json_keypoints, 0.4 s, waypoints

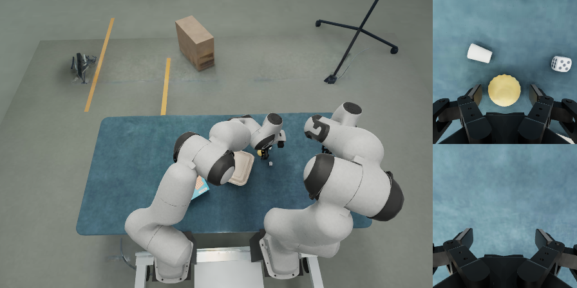R 408 -483 162, -1 -1 -100, -99 11 1, 85. L 470 -224 17, 0 1 -100, -100 -1 0, 66. Camera -111 46 1215, 47 -1 -88, -3 -100 0
{"right": {"points": [409.7, -481.8, 281.6, 460.2, -488.9, 161.0, 356.1, -477.0, 162.3]}, "left": {"points": [470.0, -225.4, 136.9, 427.0, -224.5, 16.9, 512.7, -223.9, 16.8]}}

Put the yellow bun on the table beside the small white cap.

{"right": {"points": [409.0, -481.5, 281.1, 459.7, -488.5, 160.5, 355.4, -476.4, 161.7]}, "left": {"points": [466.2, -220.1, 207.8, 423.3, -219.5, 87.8, 509.1, -219.0, 87.8]}}
